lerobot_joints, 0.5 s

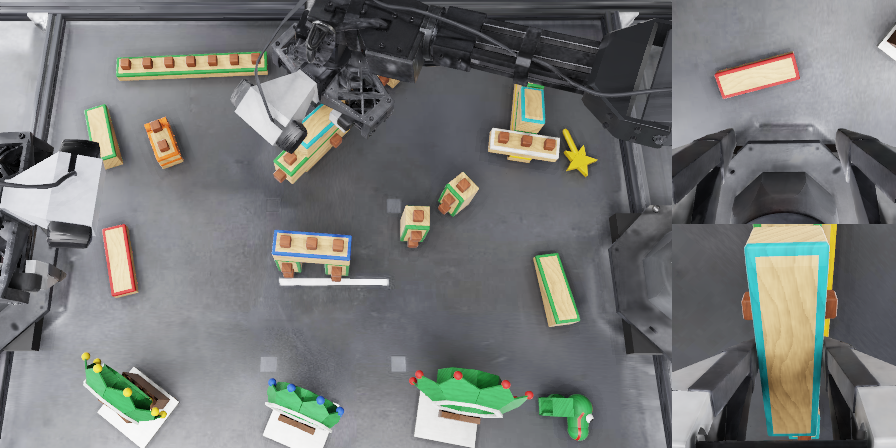R joints -23 33 -21 -2 78 -70, 200 5 109, 1 0 -100, 66 75 0, 31. L joints -1 -39 40 0 81 0, -1 276 213, -1 -13 -99, -100 0 1, 56. Camera -156 -1 806, 29 0 -96, 0 -100 0
{"right_j1.pos": -22.7, "right_j2.pos": 32.7, "right_j3.pos": -21.4, "right_j4.pos": -1.7, "right_j5.pos": 78.2, "right_j6.pos": -70.5, "right_grip.pos": 55, "left_j1.pos": -0.6, "left_j2.pos": -38.9, "left_j3.pos": 40.3, "left_j4.pos": -0.1, "left_j5.pos": 80.6, "left_j6.pos": 0.2, "left_grip.pos": 99}

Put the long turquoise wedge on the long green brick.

{"right_j1.pos": -24.0, "right_j2.pos": 36.5, "right_j3.pos": -24.8, "right_j4.pos": -1.8, "right_j5.pos": 78.7, "right_j6.pos": -71.3, "right_grip.pos": 0, "left_j1.pos": -0.6, "left_j2.pos": -38.9, "left_j3.pos": 40.3, "left_j4.pos": -0.1, "left_j5.pos": 80.6, "left_j6.pos": 0.2, "left_grip.pos": 100}
